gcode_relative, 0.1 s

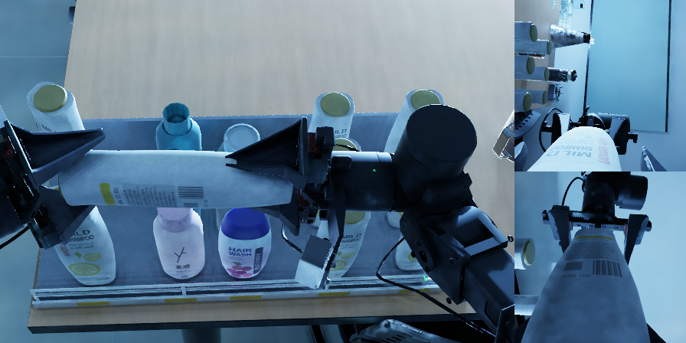R 326 -6 336, 2 100 -1, -3 1 100, 59. L 342 129 339, 51 -86 0, 1 0 100, 73. Camera 5 1 872, 52 -4 -85, -1 -100 4

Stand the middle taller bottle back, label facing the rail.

T1 G91 G1 X0.4 Y0.1 Z-0.2 A0.4 B10.5 C0.1 S18.3
T2 G91 G1 X0.6 Y0.3 Z-2.4 A0.0 B0.0 C0.2 S84.6
